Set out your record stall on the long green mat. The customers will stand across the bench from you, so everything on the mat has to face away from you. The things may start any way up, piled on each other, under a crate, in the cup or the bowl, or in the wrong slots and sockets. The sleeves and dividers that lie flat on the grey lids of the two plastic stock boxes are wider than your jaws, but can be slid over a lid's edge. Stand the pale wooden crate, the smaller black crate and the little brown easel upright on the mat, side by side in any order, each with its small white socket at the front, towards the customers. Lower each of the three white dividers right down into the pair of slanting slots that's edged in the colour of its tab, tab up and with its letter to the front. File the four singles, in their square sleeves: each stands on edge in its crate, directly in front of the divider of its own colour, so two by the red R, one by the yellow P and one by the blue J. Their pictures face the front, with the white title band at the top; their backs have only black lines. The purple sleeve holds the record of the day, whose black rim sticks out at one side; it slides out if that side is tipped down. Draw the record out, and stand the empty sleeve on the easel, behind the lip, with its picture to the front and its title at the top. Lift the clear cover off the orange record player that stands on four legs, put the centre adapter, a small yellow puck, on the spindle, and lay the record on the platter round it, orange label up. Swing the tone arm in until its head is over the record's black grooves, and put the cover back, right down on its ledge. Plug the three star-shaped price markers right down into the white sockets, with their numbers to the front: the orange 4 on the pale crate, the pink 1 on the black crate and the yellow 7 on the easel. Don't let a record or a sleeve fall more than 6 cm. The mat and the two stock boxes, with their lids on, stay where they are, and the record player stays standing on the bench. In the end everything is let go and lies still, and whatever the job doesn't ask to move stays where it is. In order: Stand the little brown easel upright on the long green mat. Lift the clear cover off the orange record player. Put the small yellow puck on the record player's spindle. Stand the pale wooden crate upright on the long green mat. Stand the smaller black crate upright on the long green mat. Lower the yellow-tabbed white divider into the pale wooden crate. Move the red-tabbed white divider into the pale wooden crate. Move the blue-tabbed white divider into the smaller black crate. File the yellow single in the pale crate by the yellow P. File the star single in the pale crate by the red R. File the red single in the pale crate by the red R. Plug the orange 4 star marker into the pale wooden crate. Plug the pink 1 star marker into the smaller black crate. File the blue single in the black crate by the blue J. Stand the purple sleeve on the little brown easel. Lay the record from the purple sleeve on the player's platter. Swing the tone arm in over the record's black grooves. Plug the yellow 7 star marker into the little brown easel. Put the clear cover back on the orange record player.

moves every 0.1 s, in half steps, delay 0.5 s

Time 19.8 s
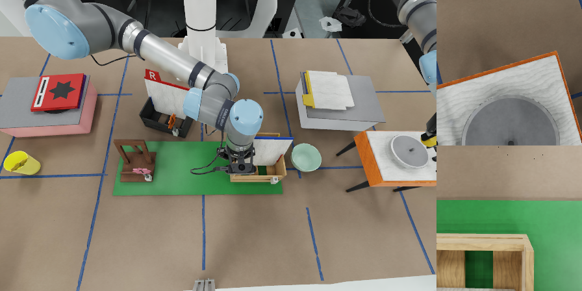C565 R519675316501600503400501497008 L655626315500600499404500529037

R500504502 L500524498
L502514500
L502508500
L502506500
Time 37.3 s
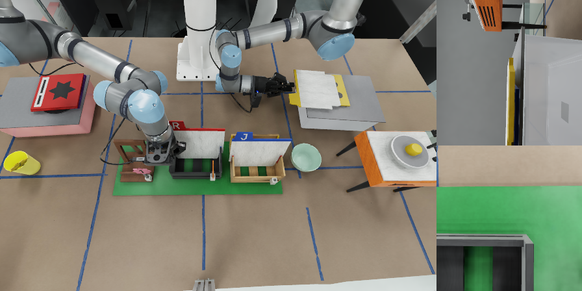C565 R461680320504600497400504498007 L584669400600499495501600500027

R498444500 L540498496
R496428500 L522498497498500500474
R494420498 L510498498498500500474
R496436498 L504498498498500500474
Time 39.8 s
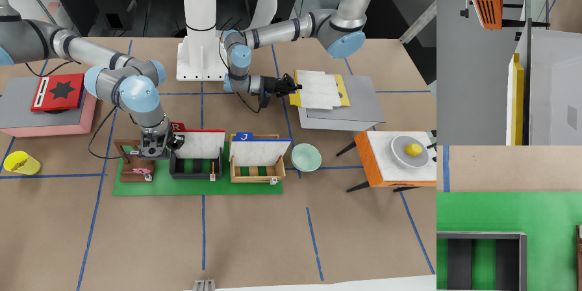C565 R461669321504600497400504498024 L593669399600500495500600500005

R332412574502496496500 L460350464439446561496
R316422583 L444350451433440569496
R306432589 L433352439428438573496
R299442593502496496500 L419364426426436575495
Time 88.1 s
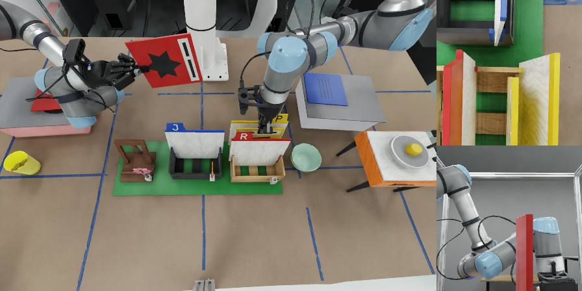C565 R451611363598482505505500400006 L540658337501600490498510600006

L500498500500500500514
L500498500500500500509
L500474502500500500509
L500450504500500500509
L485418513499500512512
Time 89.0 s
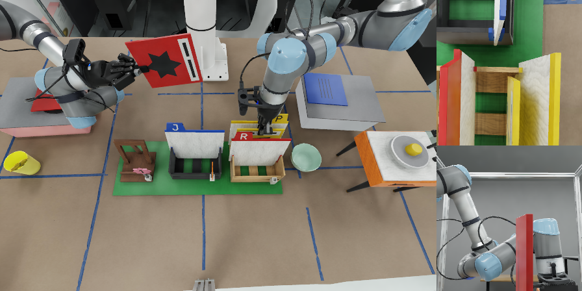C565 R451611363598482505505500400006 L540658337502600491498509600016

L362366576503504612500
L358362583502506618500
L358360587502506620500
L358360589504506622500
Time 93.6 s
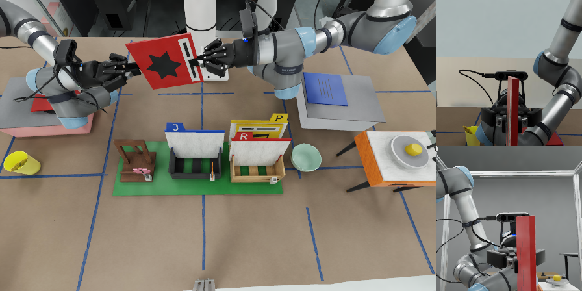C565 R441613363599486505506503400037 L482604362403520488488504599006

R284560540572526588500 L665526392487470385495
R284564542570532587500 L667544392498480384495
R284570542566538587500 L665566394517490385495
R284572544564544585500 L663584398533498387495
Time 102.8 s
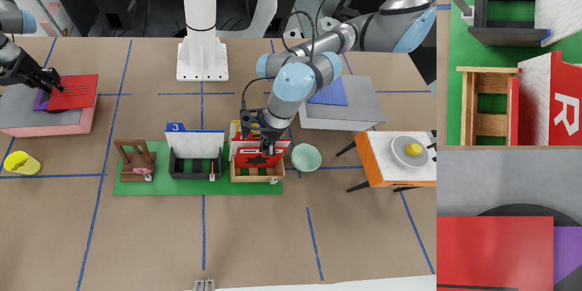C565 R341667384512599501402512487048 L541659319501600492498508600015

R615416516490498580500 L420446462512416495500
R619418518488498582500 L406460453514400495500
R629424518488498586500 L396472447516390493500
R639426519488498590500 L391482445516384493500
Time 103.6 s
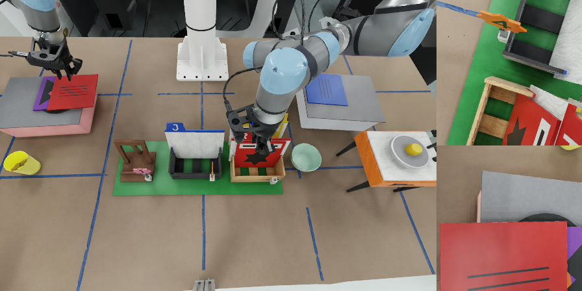C565 R363649385460591495409459489027 L530644315505600499460503591029

R571578519485496601500 L394536447516386493500
R523618515487496604500 L402542451516392493500
R488628509487498596500 L418538462512410495500
R466628506490498590500 L433534471510428494500
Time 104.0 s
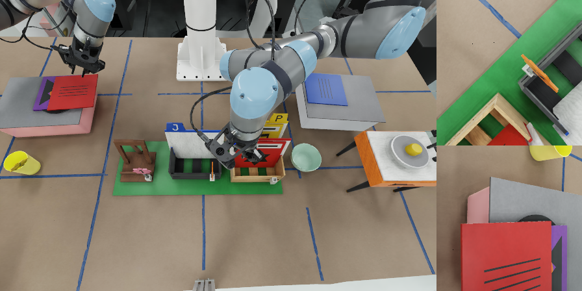C565 R379645387430571492430429491027 L516644308506599509421499562029

R460608504491498572500 L455524482506452496500
R460588504493498558500 L470516491504470498500
R472558503494500540500 L484510495502484500500
R482536501497500524500 L490506500502492500500
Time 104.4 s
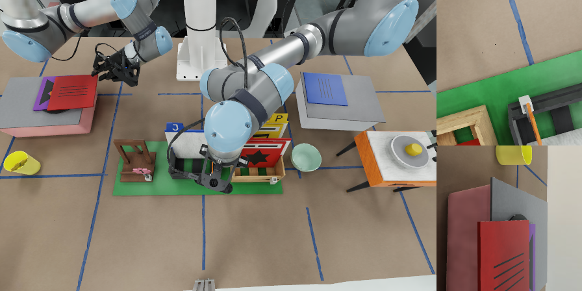C565 R387655389407535488465406496027 L504649302503598518402499519029

R490520502497500512500 L494502500
R496510500 L496502500
R498506500
hold
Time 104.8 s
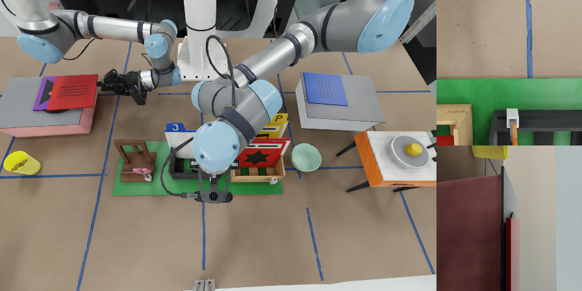C565 R382668389401506487494400499027 L499651300500598521400501500029

hold
hold
hold
hold
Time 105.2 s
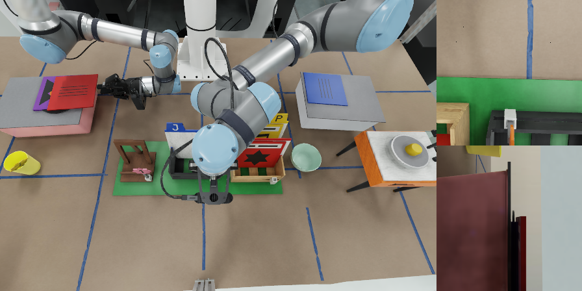C565 R381670389401501487499400500027 L499652299500598521400500498029

hold
R478498497 L500516504
R456498494 L500530508
R440498493 L499550512
R432498491 L503566514
R446498491 L505566514
R462498494 L505562512
R478500495500500502473 L506544508
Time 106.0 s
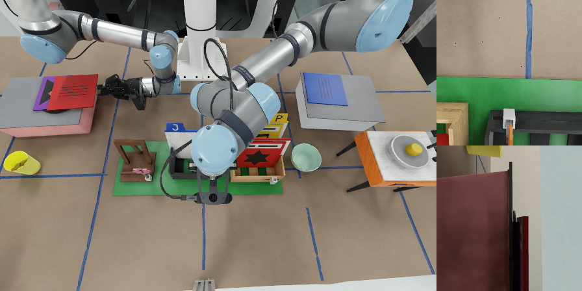C565 R380670389401501487499400500027 L498652300500598521400500498029

R490500498500500502473 L506530506
R496500498500500502473 L506518502
L506512502
R502500500500500500486 L504508500500500498472
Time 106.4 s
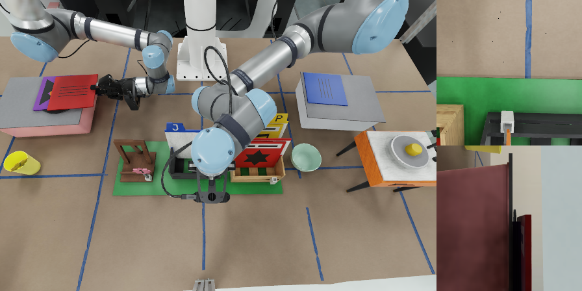C565 R373670389401501487499400500027 L498659301500598521400500499029

R504500500500500500495 L504504500500500498472
R504500500500500500495 L504504500500500498472
R504500500500500500495
L502500500500500500486
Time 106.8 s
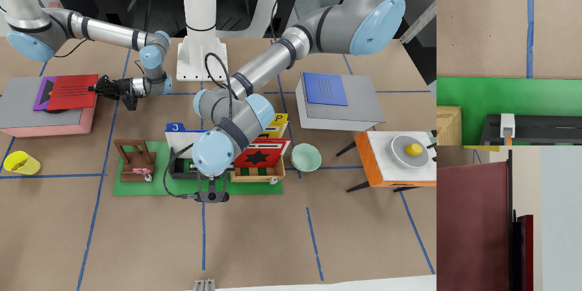C565 R371670388401500486500400500006 L498662302500598521400500499029

hold
hold
hold
hold
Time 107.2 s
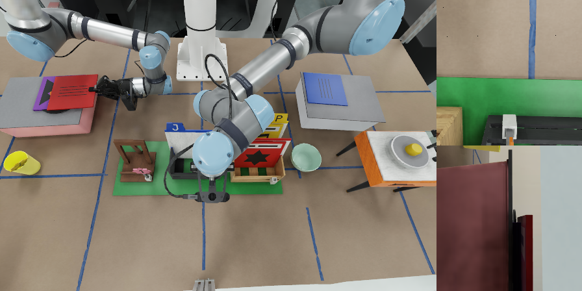C565 R371670388401500486500400500006 L498663302500598521400501499004

hold
hold
R500478500 L500488500
R504454500500498498495 L500476498
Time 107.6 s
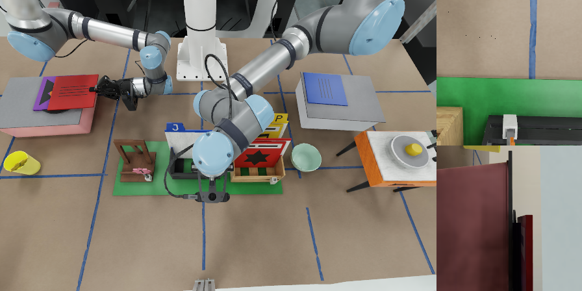C565 R372670388401500486500400500006 L498663302500598521400501499004

R534428492491484488495 L500466498
R563410483481472475495 L500458496
R601394473468454460495 L500444496
R634386466460442448495 L500434496
R656380461455436436495 L509430484498510500497
R670378458453434428495 L519428471498522500497
R678378458456434420495 L545436442498548500497
R684378457458436416495 L570442417500570500497
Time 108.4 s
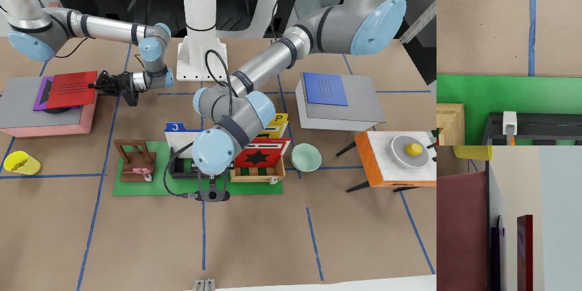C565 R377661387402506479493400504006 L498659302500598521400501499004

R688382457462438410495 L603452407500588500497
R692384457466440406495 L629460404500602500497
R696388457471442402495 L650466417500610500497
R700390457475444401495 L665472432500614500497
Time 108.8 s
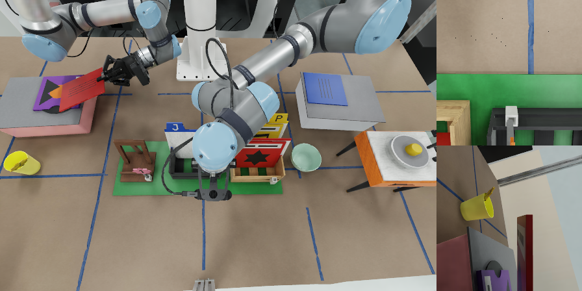C565 R395647382416523452465408517006 L500652301502598521400501504004

R700394459481448399495 L676482458500616500497
R698396459487450399495 L683490481500616500497
R688402461492454406495 L680498515500616498497
R678408462496456410495 L674504540500616498497
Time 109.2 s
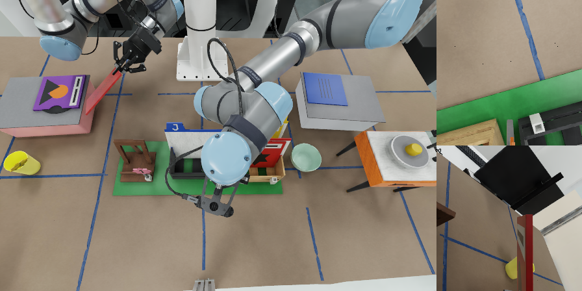C565 R418634377444541428430430515006 L512646290509598519409500541004

R670414464502460414495 L653510563500610498497
R662418464504460418495 L634514580500602498497
R656426465508462422495 L602514577500584500497
R650434467510462424495 L577512570500568500497
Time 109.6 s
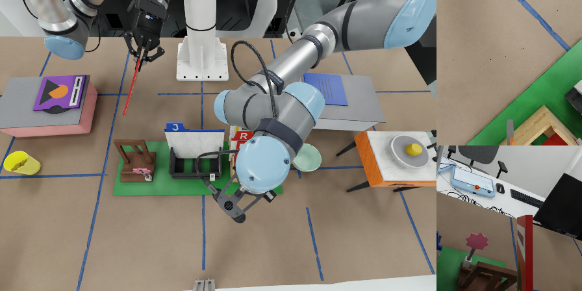C565 R443623372481552416406466500006 L533645286516598513438500578004

R631444472509468434495 L546510550500546500497
R609454477509472446495 L527506531500528500497
R573468483506480464495 L513504517500516500497
R545480490503488478495 L506502508500508500497
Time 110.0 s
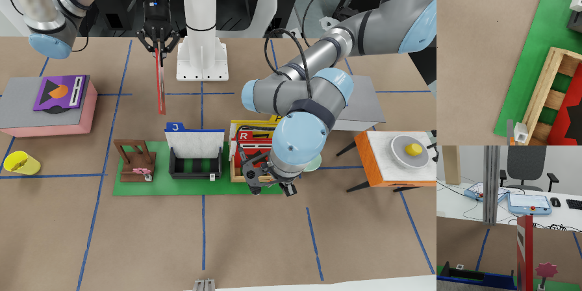C565 R462614368512554417401499485006 L551646293521598504478500598004

R524488495501494488495 L500502504
R512494497500496494495
R506496498
hold
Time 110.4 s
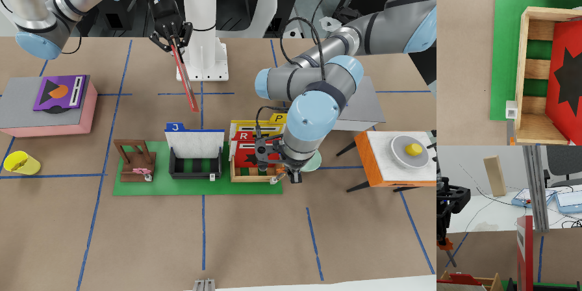C565 R477608365536551422407525474006 L557647299521598501496500600004

hold
hold
hold
hold
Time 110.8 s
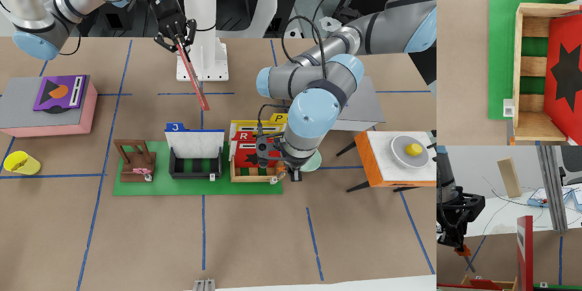C565 R480606364540550423409530471006 L557648300521598500498500600004

L500512498
L500524498
L500534500
L502540500
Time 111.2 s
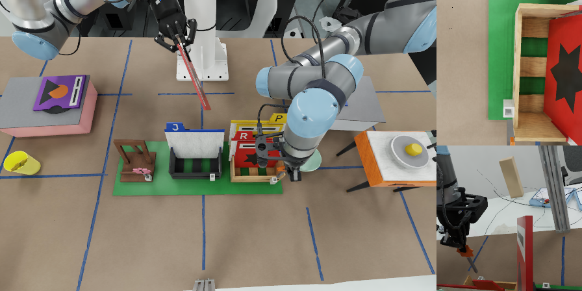C565 R480606364541549423409530471006 L557648299521598500498500600004

L504538500
L504534500
L504528500
L504522500
L504518502
L504516502
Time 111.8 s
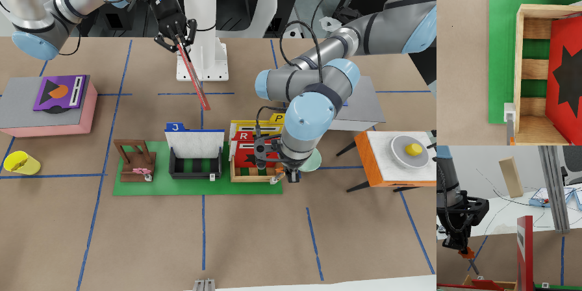C565 R480606364541550423409530471006 L557651299521598500498500600004

L504516502
L504514502
L504512500
L504508500
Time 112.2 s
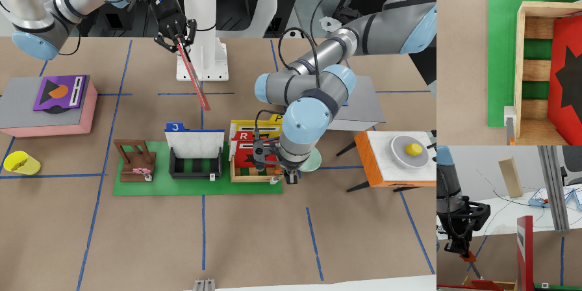C565 R480606364541549423409530471006 L557654299521598500498500600004

L504506500
L502504500
L502504502
L502504502
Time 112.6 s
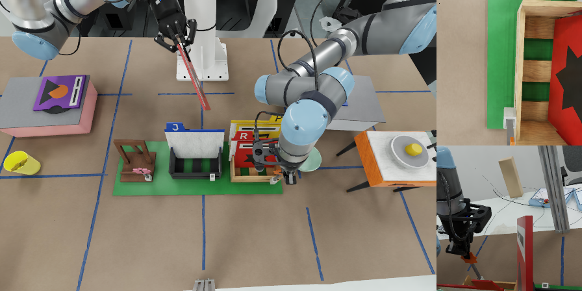C565 R480606364541550423409530471006 L557656299521598500498500600004

hold
hold
hold
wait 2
L500512498
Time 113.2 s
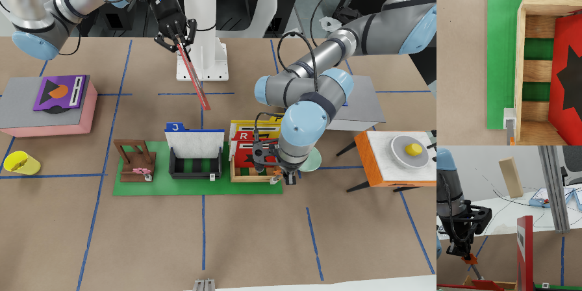C565 R480606364541549423409530471006 L557657299521598500498500600004

L500524498498500500497
L500532498
L500536500
L500528500
L500520500
L500512500
L500506500
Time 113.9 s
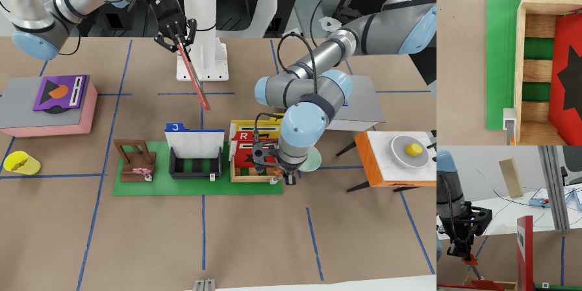C565 R480606364541549423409530471006 L557658299521598500498500600004

hold
hold
hold
hold
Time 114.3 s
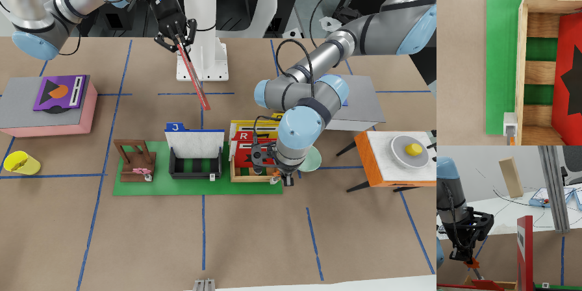C565 R480606364541549423409530471006 L557662299521598500498501600004

hold
L500496500500500500518
L500496500500500500518
L500496500500500500518
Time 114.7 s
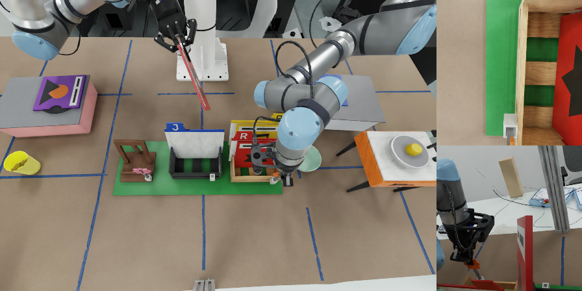C565 R480606364541549423409530471006 L557662299521598499498501600004

L498496498500500500518
L494472498500500500507
L488448497
L472414505500488496506
L457388512500474492506
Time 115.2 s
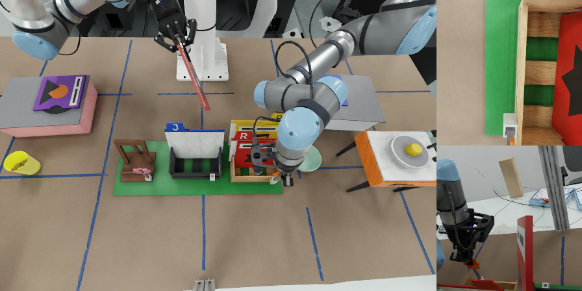C565 R480606364541550423409530471006 L557662300521598500498501600015

L435362529503446486506
L414342542505422480505
L395330555505402474500
L383324565505390470500
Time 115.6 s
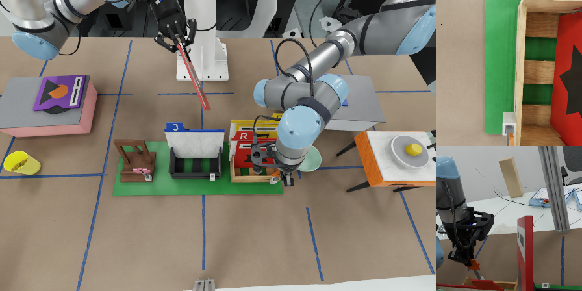C565 R480606364541550423409530471006 L556659300522598500498501600022

L372326572508382468500
L364326576508380468500
L356332579508378468500
L348338583508378468500
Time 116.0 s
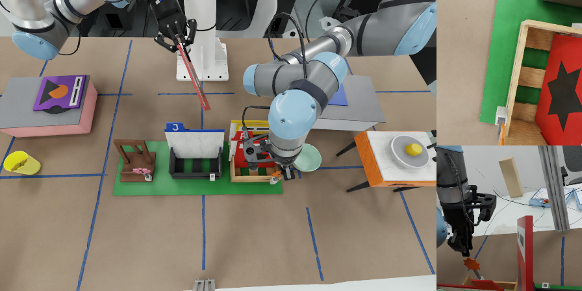C565 R480606364541550423409530471006 L548642303527596507475500597028

L340350586508378466500
L332360590508378466500
L321380594508378466500
L315396597508378466500
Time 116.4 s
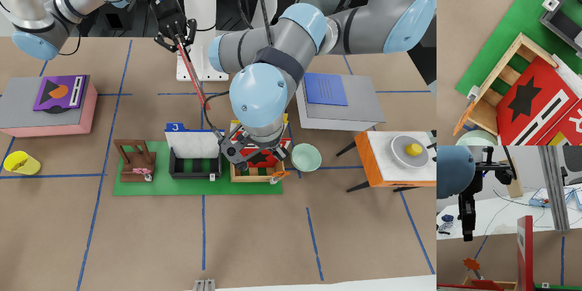C565 R480606364541550423409530471006 L533622312531592524432503574027

L321422594507388470500
L330442588507398472500
L360462571507418478500
L387476557505436482500
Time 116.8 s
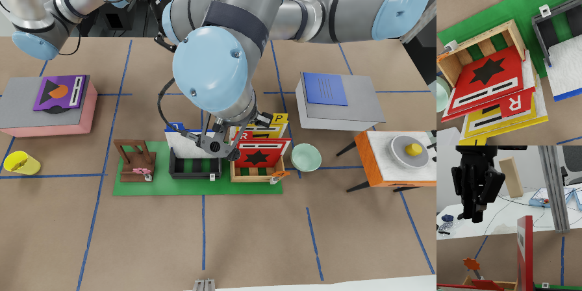C565 R480606364541550423409530471006 L514604322526587542406513532027

L424488538505458488500
L453494524502474492500
L473498515502486496500
L486500507502494498500
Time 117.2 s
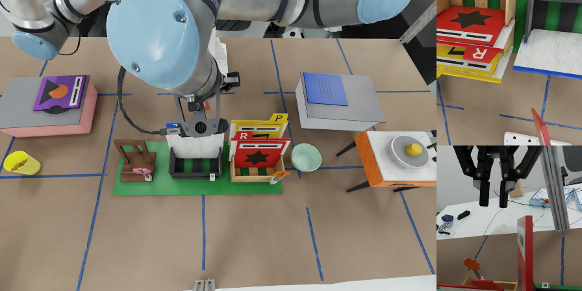C565 R480606364541550423409530471006 L493595332514583554404524488027

L492502504
L494502504
L496502502
hold
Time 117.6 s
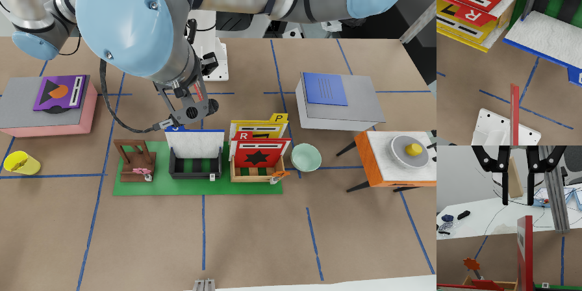C565 R480606364541550423409530471006 L485593337508582557409529472027

hold
hold
hold
hold
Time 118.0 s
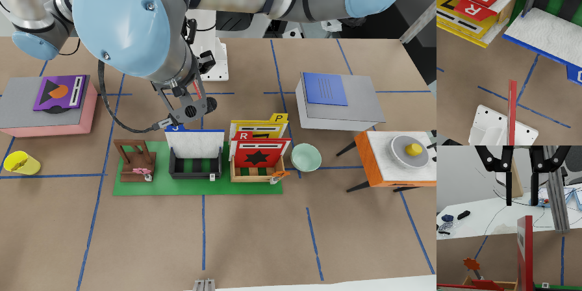C565 R480606364541550423409530471006 L484593337508581558409530471027

L503518514
L505536528500500502500
L506548538
L508556542502498502500
L506544534
L505532522
L503518512502500502473
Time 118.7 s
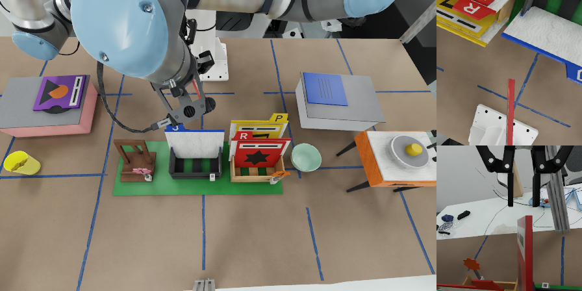C565 R480606364541550423409530471006 L483594338508581558409529471027

L504508504502500500473
L502504502500500500473
hold
L502502500500500500487
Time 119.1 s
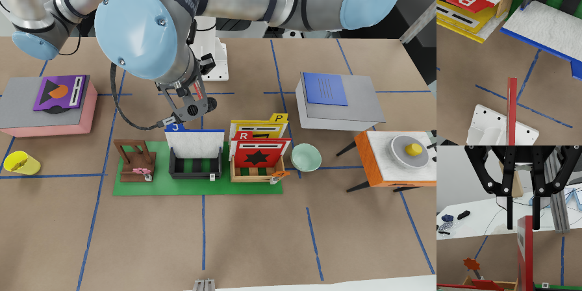C565 R480606364541550423409530471006 L484600343507581558409529471027

L502502500500500500495
L502502500500500500495
L502502500500500500495
hold
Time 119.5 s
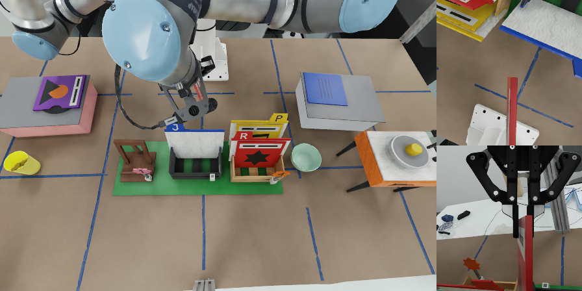C565 R480606364541549423409530471006 L484600343507581558409528471006

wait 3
R500500500500500500518
R500500500500500500518
R500500502500500500518
R500500502500500500518
R489488520500500500508
R480476537
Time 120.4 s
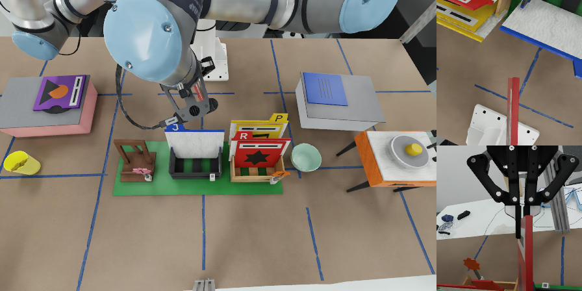C565 R480606364541549423409530471006 L484601343507581558409528471006

R460464550506506498505 L513496479498516506495
R441456557512514495505 L526494457494532510495
R415466518527528489500 L550488424489558518495
R393478479539542484500 L569482397483578523495
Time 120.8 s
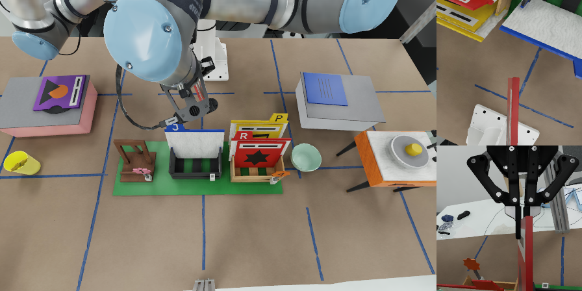C565 R480606364541549423409530471024 L484601343507581558409528471006

R379506424553558477500 L588482384479594529495
R371528382563570473500 L602484377477602531495
R377556354570578469500 L616490379476608533495
R384576338574584467500 L628498386476610533495
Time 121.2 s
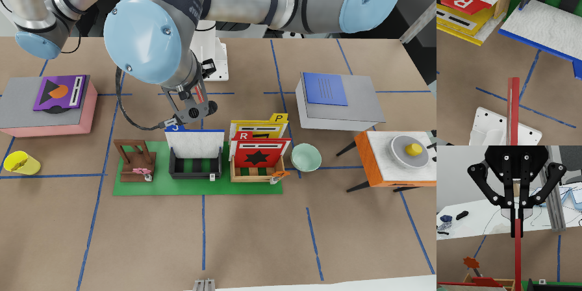C565 R475602370539551423409532475028 L486601341509582557406526478006

R396598333576586468500 L637510398476612533495
R406612331576586466500 L643520409476612533495
R418626334578586466500 L648536429476612533495
R426636336578586466500 L649548445474612533495
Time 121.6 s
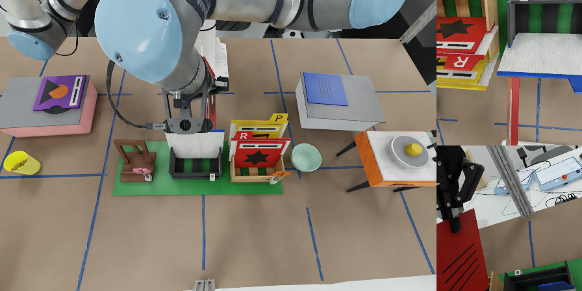C565 R461603360527565429410543505029 L496599327519588544402513515006

R435648343578586466500 L642566471474612533495
R443656349578586466500 L635580490474612533495
R451662357576586468500 L619596514474612533495
R458664366574584467500 L605606533474610533495
